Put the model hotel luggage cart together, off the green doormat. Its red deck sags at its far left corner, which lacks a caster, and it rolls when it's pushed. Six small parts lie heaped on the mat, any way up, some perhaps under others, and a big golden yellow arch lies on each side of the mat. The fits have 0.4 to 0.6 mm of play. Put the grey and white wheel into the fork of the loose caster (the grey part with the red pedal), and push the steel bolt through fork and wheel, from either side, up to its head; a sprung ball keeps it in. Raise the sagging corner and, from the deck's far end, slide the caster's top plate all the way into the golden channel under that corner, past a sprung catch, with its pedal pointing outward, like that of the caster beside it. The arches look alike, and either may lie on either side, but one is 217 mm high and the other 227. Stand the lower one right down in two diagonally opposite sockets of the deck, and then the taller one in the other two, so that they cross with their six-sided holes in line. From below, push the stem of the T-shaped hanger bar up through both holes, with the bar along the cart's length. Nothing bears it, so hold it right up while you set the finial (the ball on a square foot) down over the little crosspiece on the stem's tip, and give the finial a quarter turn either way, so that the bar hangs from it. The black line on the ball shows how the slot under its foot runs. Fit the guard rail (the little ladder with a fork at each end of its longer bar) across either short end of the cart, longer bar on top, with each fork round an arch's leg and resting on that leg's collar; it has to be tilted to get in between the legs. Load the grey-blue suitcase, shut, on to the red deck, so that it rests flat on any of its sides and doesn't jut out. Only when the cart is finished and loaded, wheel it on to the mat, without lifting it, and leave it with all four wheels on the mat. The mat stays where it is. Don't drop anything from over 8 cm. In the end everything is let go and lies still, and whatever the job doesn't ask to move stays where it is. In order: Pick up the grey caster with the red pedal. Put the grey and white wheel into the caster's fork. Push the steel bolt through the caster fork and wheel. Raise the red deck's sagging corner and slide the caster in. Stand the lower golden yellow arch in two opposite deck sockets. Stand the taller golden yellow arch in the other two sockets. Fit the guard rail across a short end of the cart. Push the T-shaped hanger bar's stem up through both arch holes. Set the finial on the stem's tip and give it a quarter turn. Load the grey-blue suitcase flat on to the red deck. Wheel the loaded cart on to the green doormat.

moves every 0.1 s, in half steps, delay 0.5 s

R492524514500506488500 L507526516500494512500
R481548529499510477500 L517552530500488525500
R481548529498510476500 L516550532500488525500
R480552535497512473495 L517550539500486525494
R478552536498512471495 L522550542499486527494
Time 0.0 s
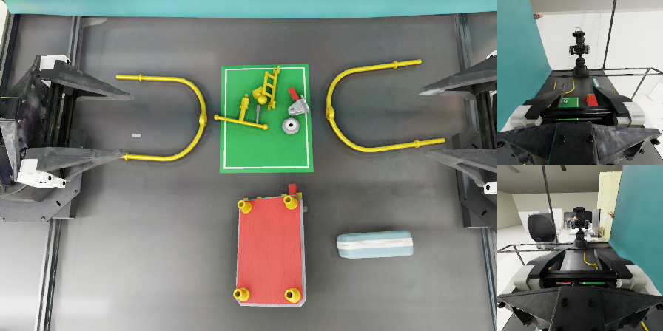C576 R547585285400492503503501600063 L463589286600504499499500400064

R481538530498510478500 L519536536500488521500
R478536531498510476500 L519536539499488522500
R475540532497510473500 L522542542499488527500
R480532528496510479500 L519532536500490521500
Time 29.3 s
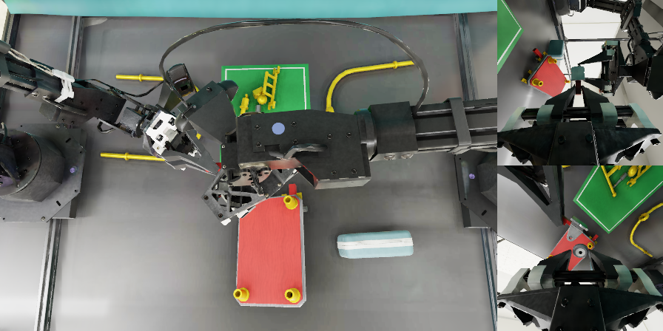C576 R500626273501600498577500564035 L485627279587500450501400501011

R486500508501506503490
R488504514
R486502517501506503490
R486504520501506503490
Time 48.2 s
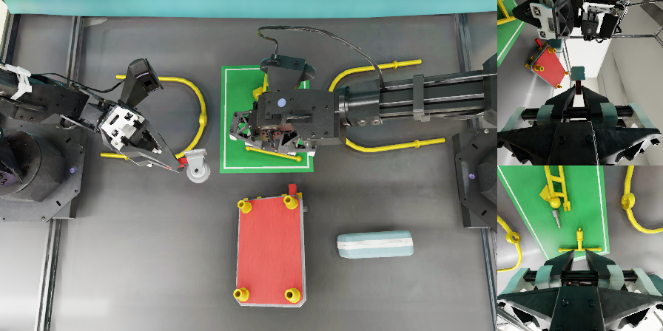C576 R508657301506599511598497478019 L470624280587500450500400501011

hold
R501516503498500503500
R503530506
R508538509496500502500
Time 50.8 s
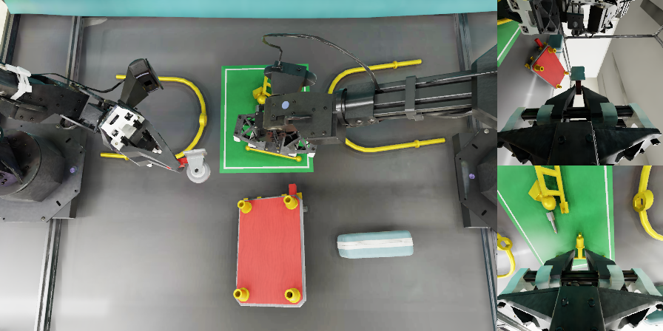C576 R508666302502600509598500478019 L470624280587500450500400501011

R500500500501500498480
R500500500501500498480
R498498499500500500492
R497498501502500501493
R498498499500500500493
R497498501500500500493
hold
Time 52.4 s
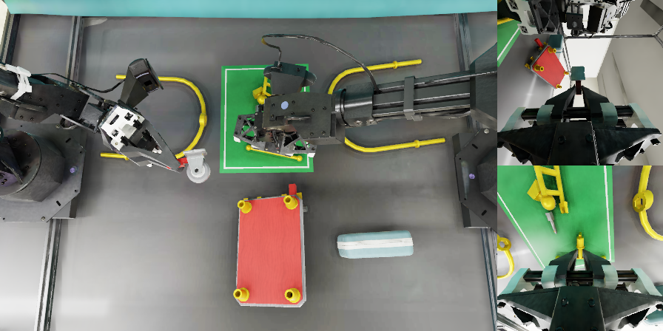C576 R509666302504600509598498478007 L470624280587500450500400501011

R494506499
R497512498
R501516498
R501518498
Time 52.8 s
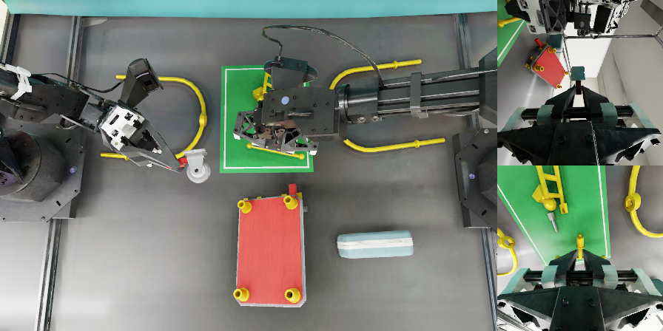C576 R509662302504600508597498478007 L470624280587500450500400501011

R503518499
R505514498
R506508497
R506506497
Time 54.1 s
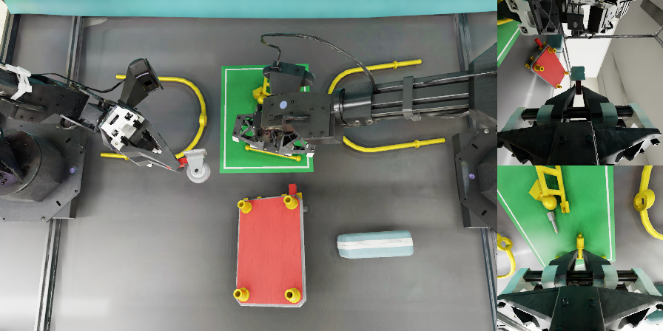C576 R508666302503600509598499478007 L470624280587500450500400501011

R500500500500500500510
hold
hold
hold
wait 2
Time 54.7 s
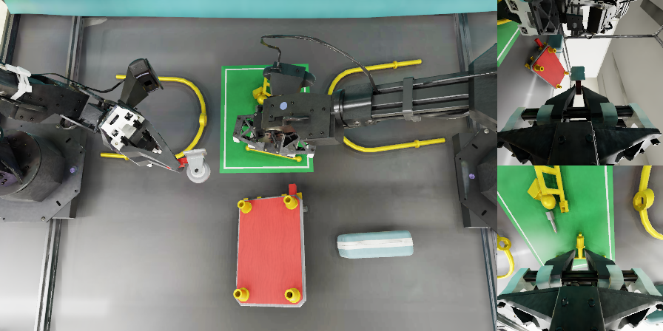C576 R508666302503600509598499478019 L470624280587500450500400501011

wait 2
R498480499
R498460496
R493440496
R486426497501500507500
R484444496501500507500
R487466495501498507500
R487478495
R488482498
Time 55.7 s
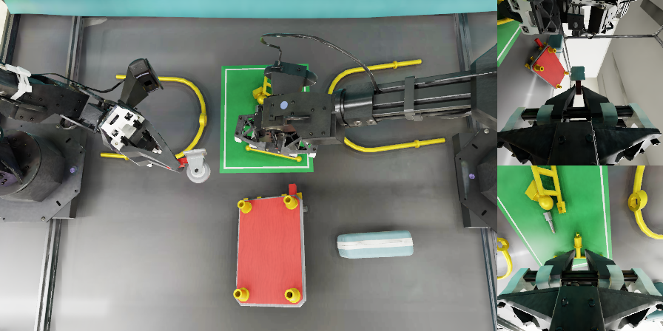C576 R510663302505599509597497478019 L470624280587500450500400501011

R489484499
R489484499
R489486499
R492490498
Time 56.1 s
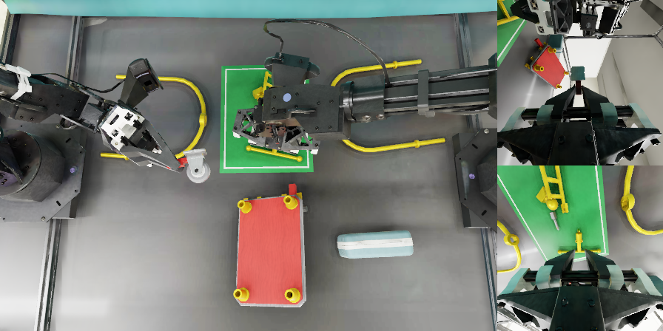C576 R509658302504600509597498478019 L470624280587500450500400501011

R496494500
hold
hold
hold
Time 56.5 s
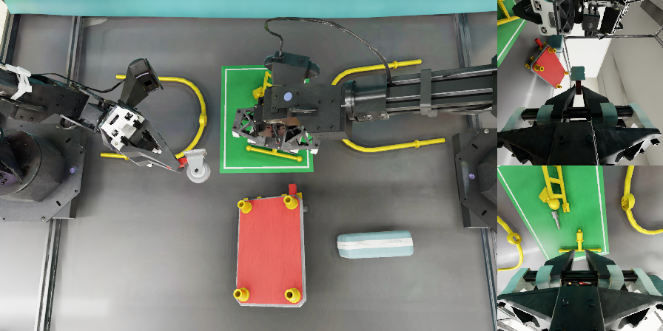C576 R509657302503600509597499478019 L470624280587500450500400501011

R502516501
R505530503
R510538503
R516540504
R516540504499500493500
R516542504500500491500
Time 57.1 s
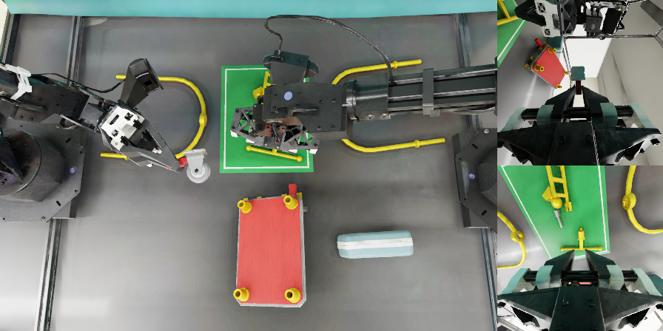C576 R508656302502600509598500478019 L470624280587500450500400501011

R518544505500500491500
R518544505500500491500
R516542504499500493500
R518542505499500493500
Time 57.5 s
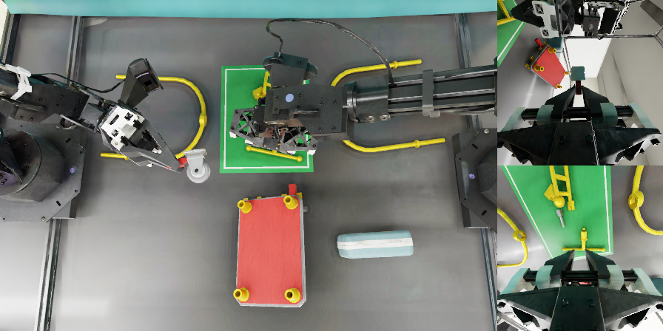C576 R507658302498600509598504479019 L470624280587500450500400501011

R518536505499502493500
R519532504500502491500
R519528504499502493500
R518526505499502493500
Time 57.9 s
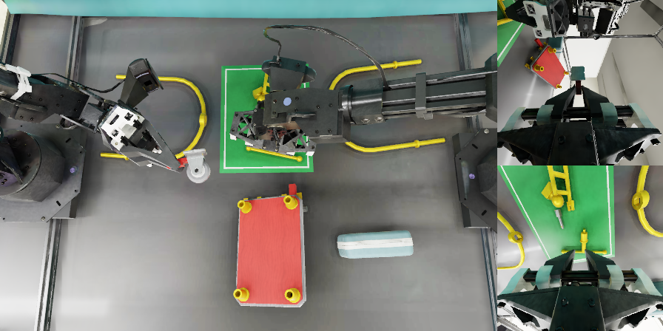C576 R506661302499600509598503479019 L470624280587500450500400501011

R518526505499502493500
R518526505499502493500
R514520503499502493500
R509512505
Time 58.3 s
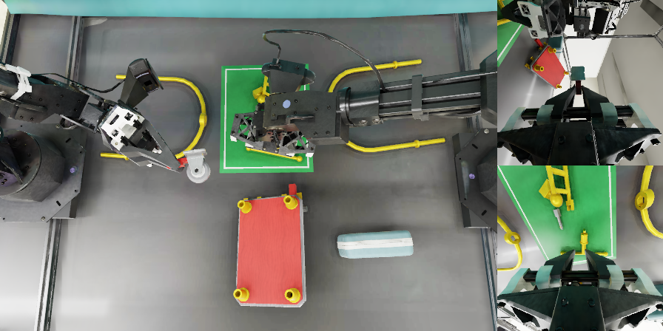C576 R507663302499600509598503480019 L470624280587500450500400501011

R505506503
hold
hold
R500500500500500500481
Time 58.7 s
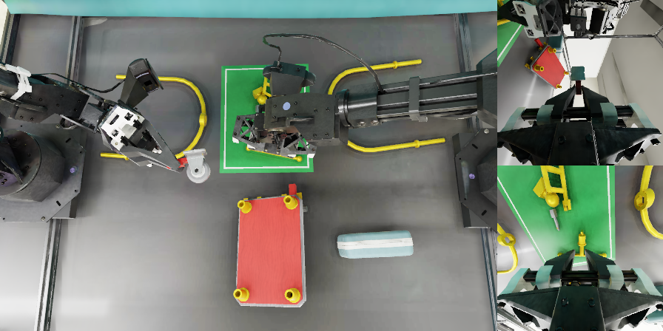C576 R508665302501600509598501480019 L470624280587500450500400501011

R500500500500500500481
R500500500500500500492
R500500500500500500493
R500498500500500500493
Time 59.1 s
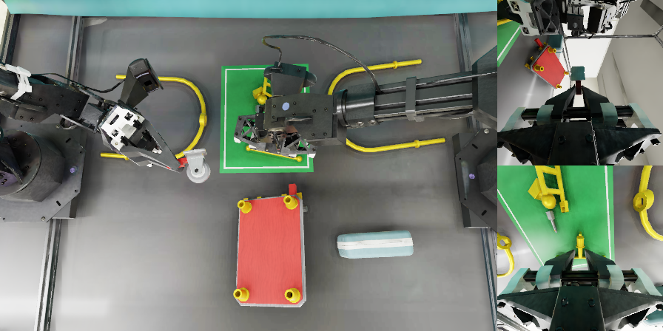C576 R508666302502600509598500479019 L470624280587500450500400501011

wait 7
R498470499
R498440499
R493452501
R482472499501500507493
R482488499501498507493
R484498500501498507493
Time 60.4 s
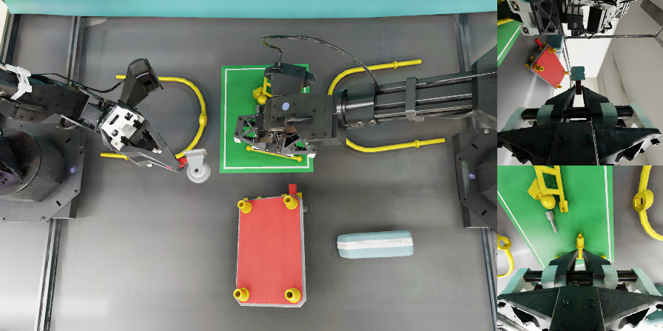C576 R509666302503600509598499479008 L470624280587500450500400501011

R487504499
R488508500
R494514499
R496516500
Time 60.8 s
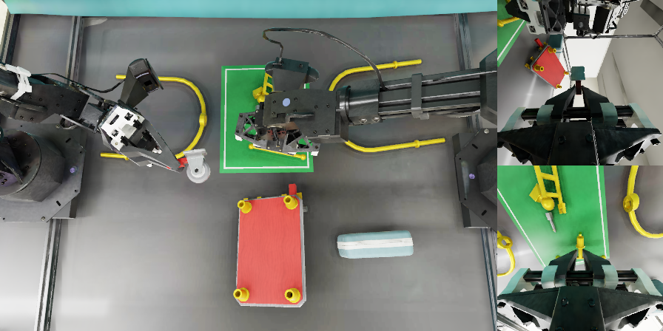C576 R510662302505599509598497478008 L470624280587500450500400501011

R498516499
R498512499
R498506499
hold
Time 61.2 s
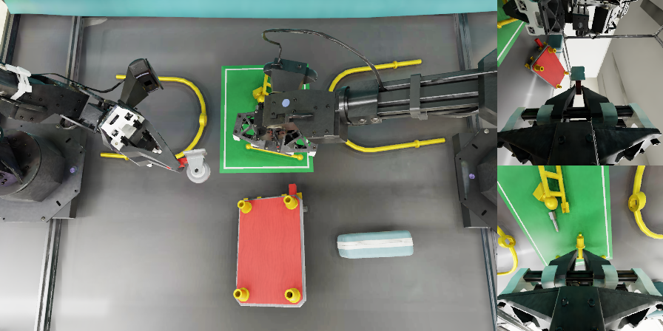C576 R508664302502600509598500479008 L470624280587500450500400501011

hold
hold
hold
R501500498500500500514
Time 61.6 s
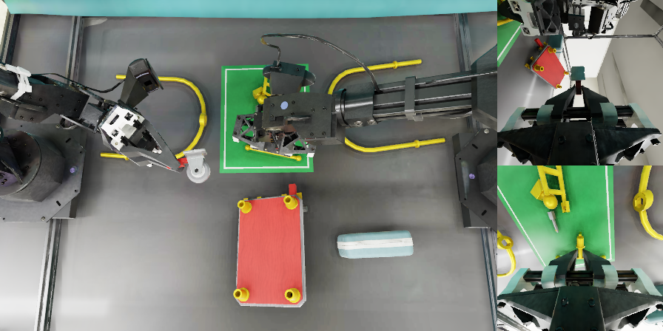C576 R508665302502600509598500479008 L470624280587500450500400501011

R500500500500500500513
R500500500500500500510
hold
hold
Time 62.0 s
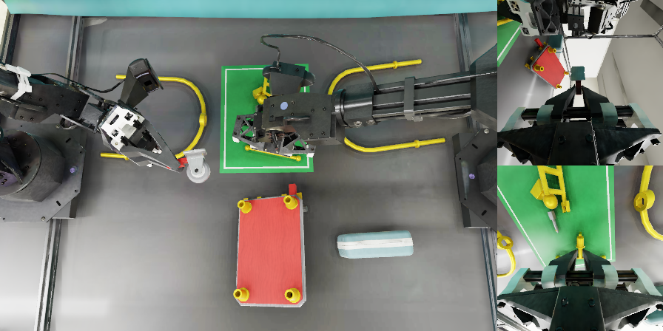C576 R508666302502600509598500479008 L470624280587500450500400501011

hold
hold
hold
hold
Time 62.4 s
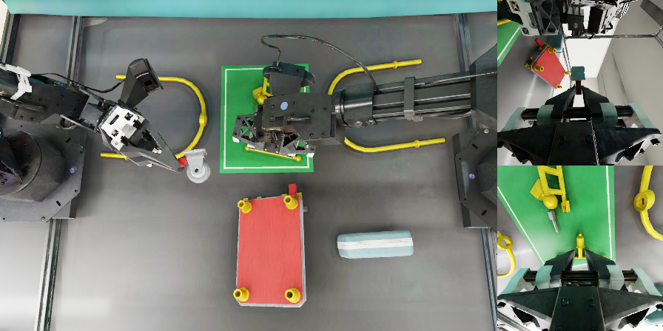C576 R508666302502600509598500479019 L470624280587500450500400501011

hold
R499480497
R498460496
R494442494
R488426493
R486442492501500507500
R487462495501500507500
R485474494501498507500
R487476495499498506500
R487476495499498506500
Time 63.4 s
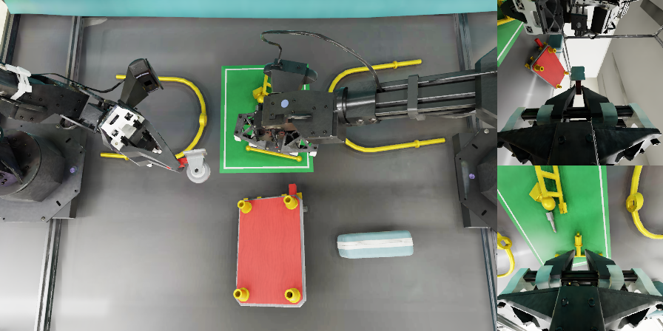C576 R509661302505599509598497478019 L470624280587500450500400501011

R487478495501498507500
R490482494
R493488496
R494494499
hold
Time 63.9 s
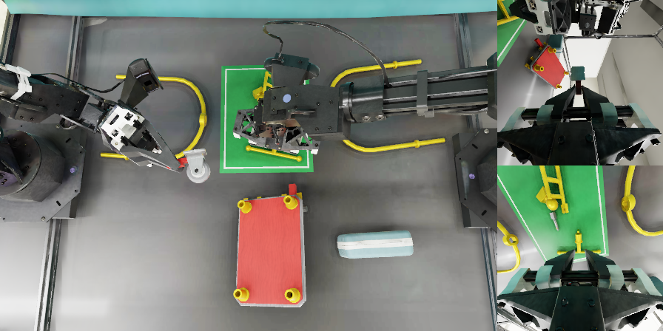C576 R509658302504600509598498478019 L470624280587500450500400501011

hold
hold
hold
R503518502
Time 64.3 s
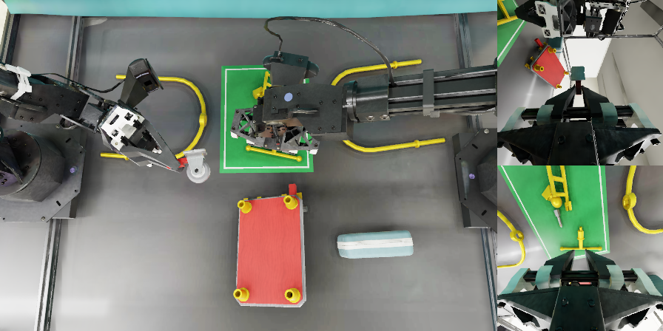C576 R508656301502600509598500479019 L470624280587500450500400501011

R505530503
R510540506
R515538506498500495500
R516542504499500493500
R516542504498502492500
R516542504498502492500
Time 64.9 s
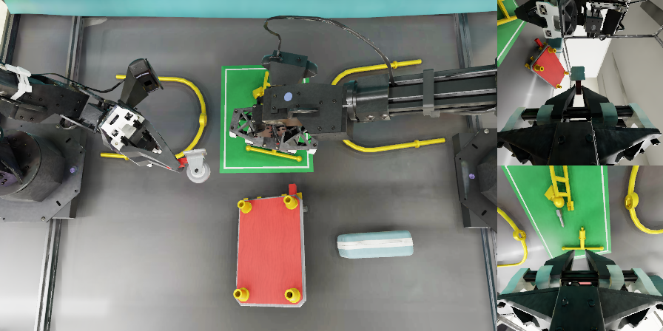C576 R507656301500600509598502479019 L470624280587500450500400501011

R516542504499502493500
R515542506499502493500
R517542507499502493500
R518536505499502493500
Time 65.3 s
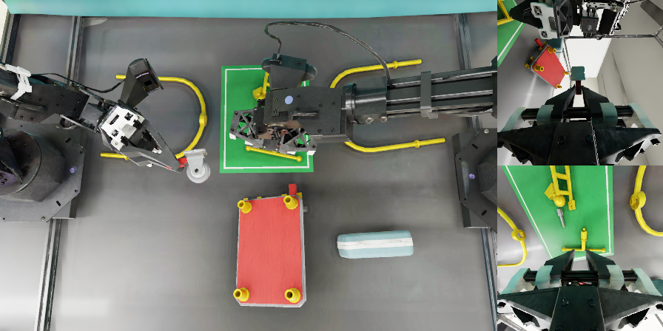C576 R506659301498600510598503480019 L470624280587500450500400501011

R518528505499502493500
R518526505499502493500
R516524504499502493500
R516524504498502492500
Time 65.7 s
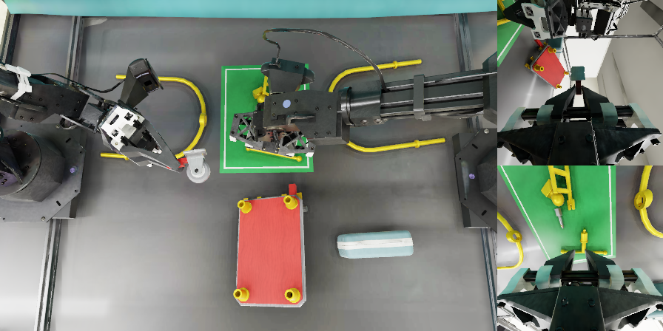C576 R506662301499600510598503480019 L470624280587500450500400501011

R516524504498502492500
R513518505498504495500
R511516504
R511516504
R511514504
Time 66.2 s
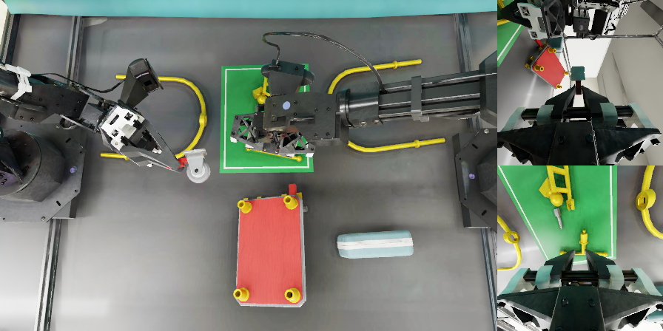C576 R507664302499600510598503481019 L470624280587500450500400501011

R511514504
R511514504
R511514504
R511514504
R511514504
R511514504
R511514504
R511514504
R511514504
R511514504
R511514504
R511514504
R511514504
R511514504
R511514504
R511514504
R511514504
R511514504
R511514504
R511514504
R511514504
R511514504
R511514504
R511514504
R511514504
R511514504
R510494503
R509474500
R506458497
R497440494
R487444495501500507500
R486460497501498507500
R487474499501498507500
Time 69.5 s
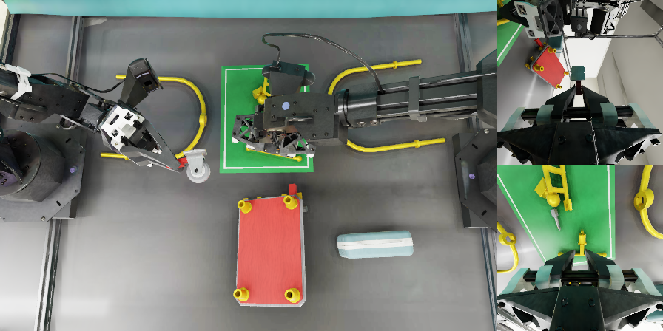C576 R508664302502600509598500480019 L470624280587500450500400501011

R485474498501500507500
R485474498501500507500
R488476498501500507500
R490482497
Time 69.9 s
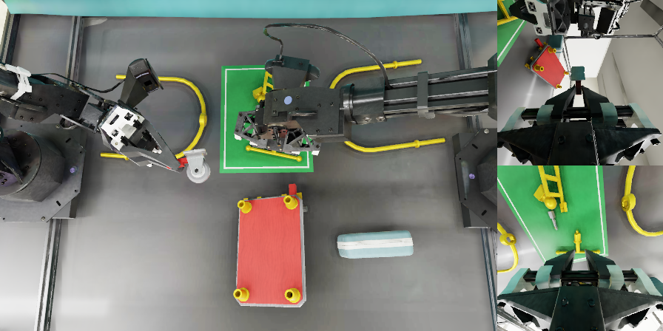C576 R510660302505599509598497479019 L470624280587500450500400501011

R495490497
R497494498
hold
hold
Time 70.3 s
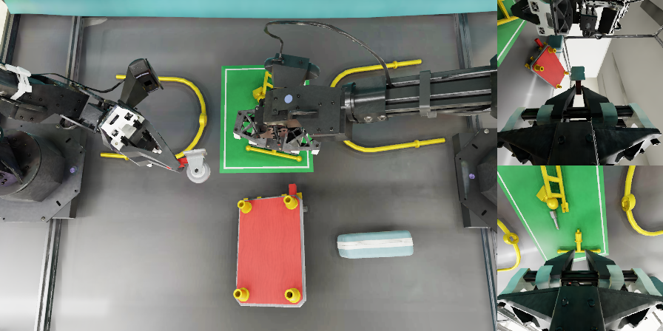C576 R509658302503600509598499479019 L470624280587500450500400501011

hold
hold
hold
hold
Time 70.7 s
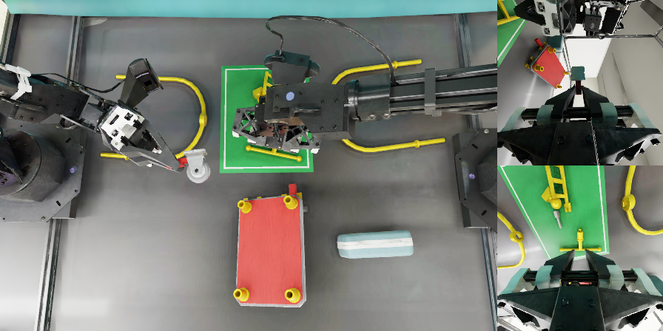C576 R508656302502600509598500479019 L470624280587500450500400501011

hold
R501516503
R500528504
R502538504
R511540504
R514542503499500493500
R516542504499502493500
R516544504499502493500
R515542506499502493500
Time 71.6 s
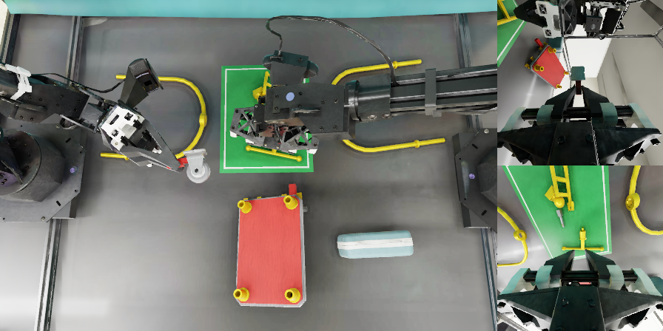C576 R506657302498600509598504479019 L470624280587500450500400501011

R515542506499502493500
R517542507499502493500
R518536505499502493500
R517530507499502493500
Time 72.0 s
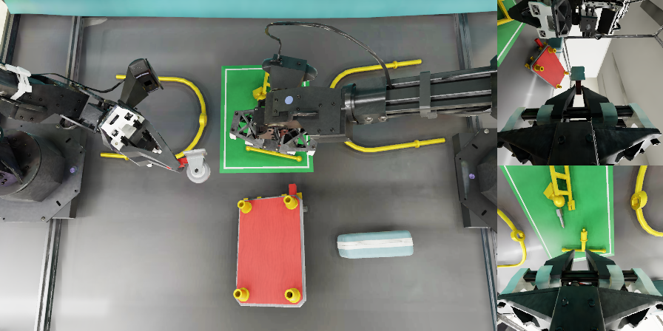C576 R506660302498600509598504479019 L470624280587500450500400501011

R517528507499502493500
R517526507499502493500
R518526505499502493500
R518526505500502491500
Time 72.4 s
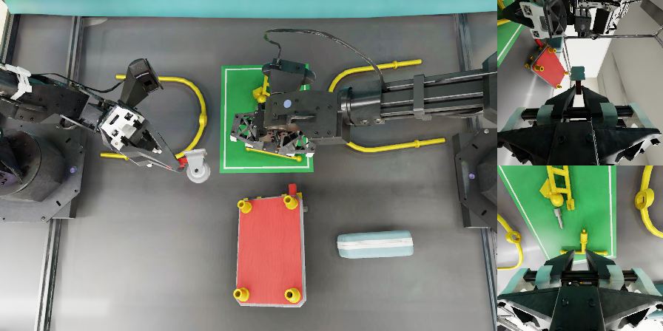C576 R506662301498600509598504480019 L470624280587500450500400501011

R513518505499502493500
R509510505
R505506503
R503504502
hold
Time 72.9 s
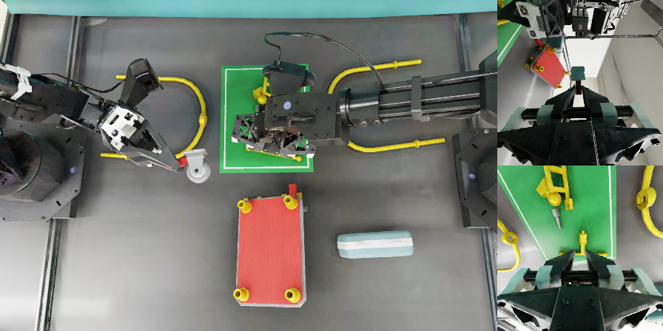C576 R507664301499600509598503480019 L470624280587500450500400501011

hold
R498498499499498502480
R498498499499500502480
R500500500500500500492
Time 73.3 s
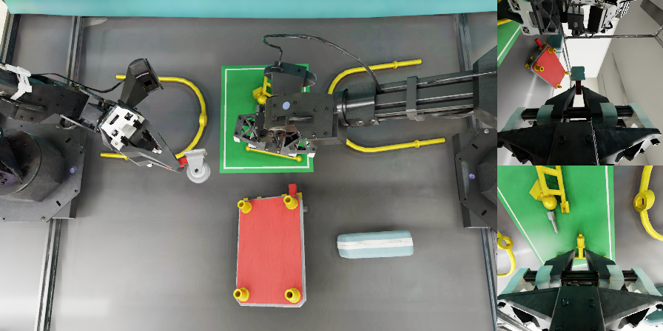C576 R508666302501600509598501479019 L470624280587500450500400501011

R500500500500500500493
R500500500500500500493
hold
hold
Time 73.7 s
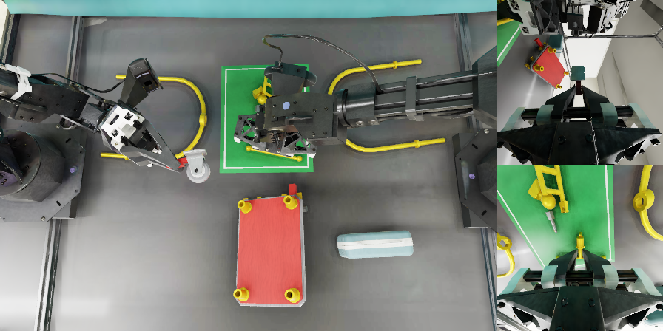C576 R508666302502600509598500479008 L470624280587500450500400501011

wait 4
R500470500
R498440499
R494452499
R484474500502500505493
R484490500502498505493
R485496498502498505493
R487502499
R489508499
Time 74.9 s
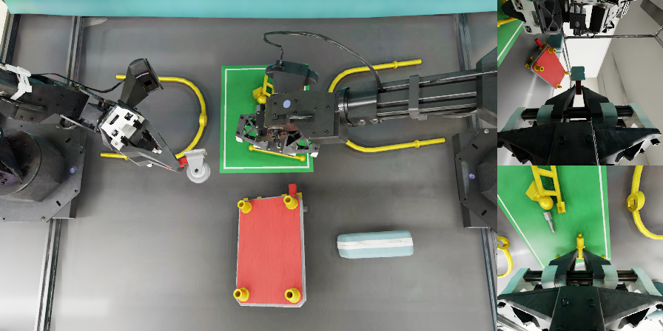C576 R510663302504600508598497478008 L470624280587500450500400501011

R493512501
R494514499
R497516498
R498512499
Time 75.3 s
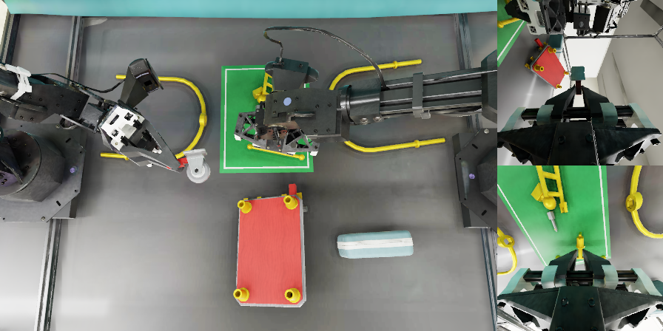C576 R509663302503600508598499479008 L470624280587500450500400501011

R498506499
hold
hold
hold
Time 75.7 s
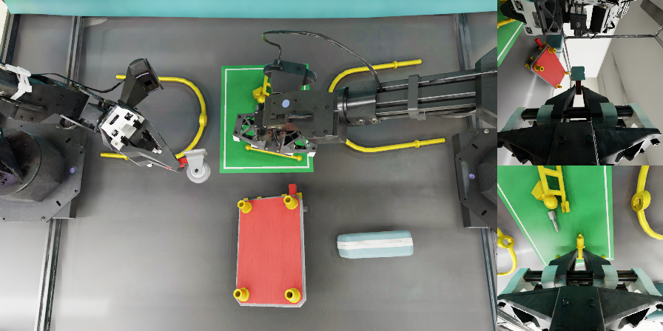C576 R508665302502600509598500479008 L470624280587500450500400501011

R501502498500500500514
R500500500500500500513
R500500500500500500510
hold
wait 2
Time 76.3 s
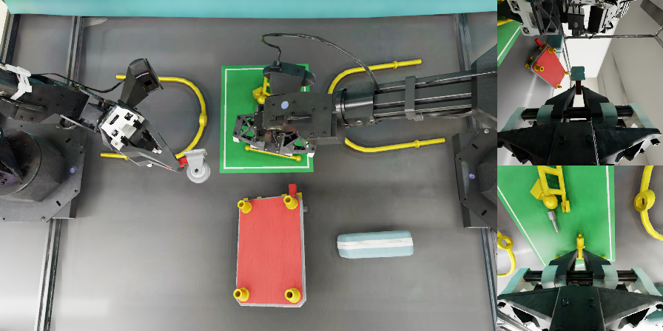C576 R508666302502600509598500479009 L470624280587500450500400501011

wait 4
R499480497
R498460496
R494442494
R488426493501500507500
R485438494501500507500
R485458494501498507500
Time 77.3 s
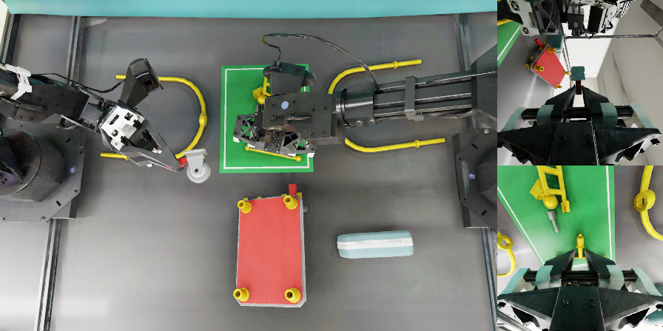C576 R508666302502600509598500479019 L470624280587500450500400501011

R485474494501498507500
R485476494501498507500
R485478494501498507500
R487478495501498507500
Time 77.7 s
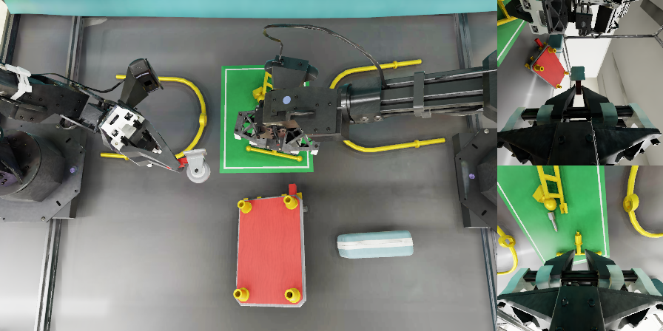C576 R509660302504600509598498478019 L470624280587500450500400501011

R490482494
R492488498
R496494500
hold
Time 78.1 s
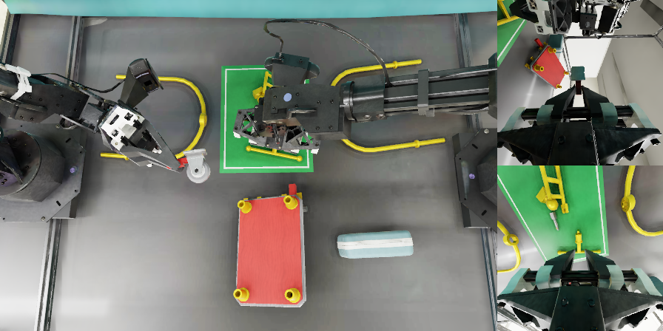C576 R509658302504600509598498478019 L470624280587500450500400501011

hold
hold
R503516502
R505528503
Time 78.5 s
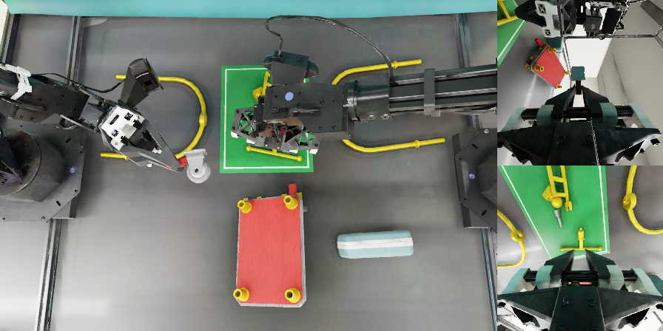C576 R508656301501600509598500479019 L470624280587500450500400501011

R510538503500498496500
R514538503499498493500
R516542504499500493500
R518544505499500493500
R517544507499500493500
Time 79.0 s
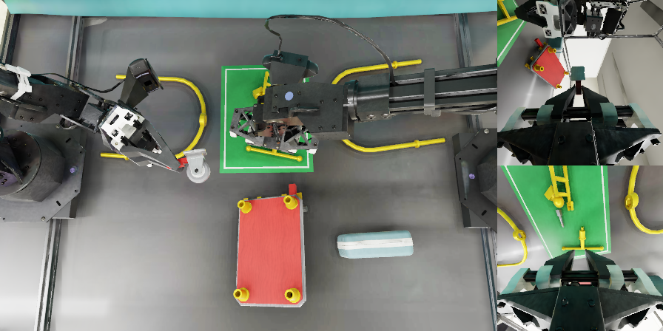C576 R507656301499600509598503479019 L470624280587500450500400501011

R517544507500500491500
R518544508500500491500
R518544505500500491500
R517536507499502493500
